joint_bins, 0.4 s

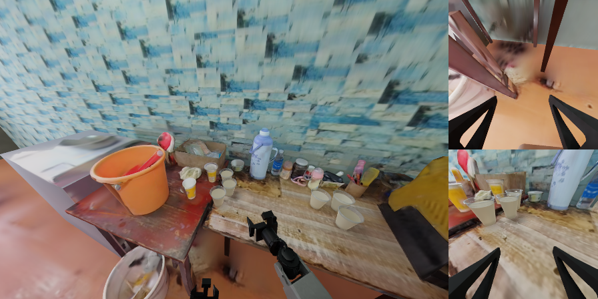R joints 14 -15 16 119 -11 -23 -6, 532 -101 64, 94 27 -22, 28 -96 0, 88. L joints -26 5 -14 -85 2 8 -18, 376 162 -301, 79 10 -61, 1 -99 -14, 90. Torso joints -391. Base. Camera 148 60 657, 88 0 -48, 0 -100 0

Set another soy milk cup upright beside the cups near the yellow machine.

115 135 143 118 134 125 129 255 128 128 128 128 128 128 128 254 128 128 128 128
